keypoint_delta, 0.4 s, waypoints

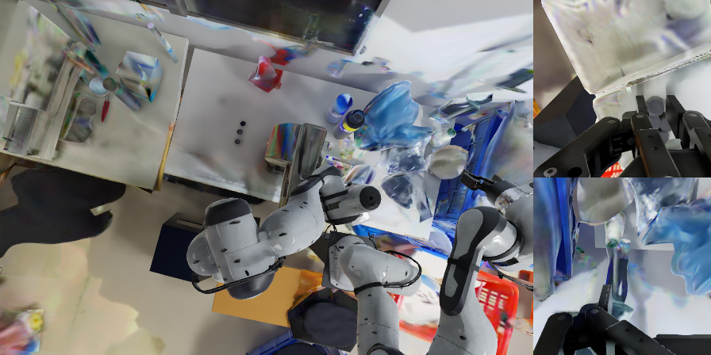R 642 952 82, 8 87 48, -98 -1 18, 88. L 288 1247 13, -3 100 1, 50 1 86, 23. Camera 1326, 0 100 8, 100 0 0

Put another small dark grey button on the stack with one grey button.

R500500500 L501507500498500496503500503
